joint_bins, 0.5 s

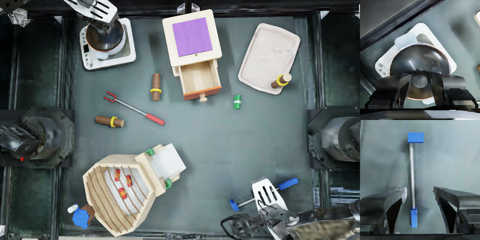R joints 33 1 33 -2 54 12, -170 -210 66, 1 1 -100, 92 39 1, 42. L joints 57 11 9 0 68 -5, 323 253 118, 0 -2 -100, -49 -87 1, 24. Camera -1 5 702, 9 3 -100, 0 -100 -3

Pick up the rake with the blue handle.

128 128 128 128 128 128 165 128 128 128 128 128 128 0
